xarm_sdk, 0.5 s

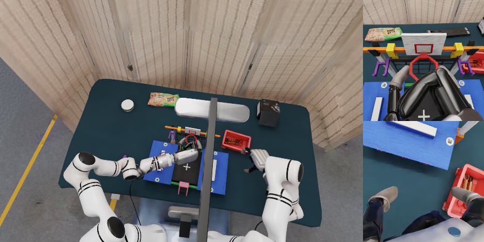R 374 -268 163, 9 40 -91, 97 17 17, 76, tips 13 81 137, 5 147 152, -8 77 94, -25 82 78, -43 75 77. L 424 4 231, 80 -10 -59, -11 -99 2, 51, tips 23 89 126, 44 132 144, 34 76 79, 51 74 70, 61 80 51. Camera 14 26 1205, 46 3 -89, 10 -99 2
right.set_servo_cartesian([373.6, -268.2, 162.7, 169.2, -21.8, 103.8])
right.set_gripper_position(626)
right.move_thumb(12.9, 80.8, 137.4)
right.move_index(5.2, 146.8, 151.9)
right.move_middle(-8.0, 77.5, 94.0)
right.move_ring(-24.7, 81.7, 77.5)
right.move_little(-43.1, 75.4, 77.0)
left.set_servo_cartesian([423.5, 3.6, 231.2, 178.2, -54.0, -5.0])
left.set_gripper_position(434)
left.move_thumb(22.7, 88.8, 126.1)
left.move_index(44.4, 131.5, 144.2)
left.move_middle(34.2, 75.7, 78.8)
left.move_ring(51.0, 74.5, 69.9)
left.move_little(60.8, 80.4, 51.2)

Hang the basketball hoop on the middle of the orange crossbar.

right.set_servo_cartesian([373.6, -268.3, 162.7, 169.2, -21.8, 103.8])
right.set_gripper_position(661)
right.move_thumb(12.9, 81.2, 137.0)
right.move_index(5.1, 146.0, 152.0)
left.set_servo_cartesian([423.3, 4.1, 218.6, 178.3, -54.0, -5.0])
left.set_gripper_position(5)
left.move_thumb(22.7, 88.6, 126.3)
left.move_index(44.4, 131.2, 144.2)
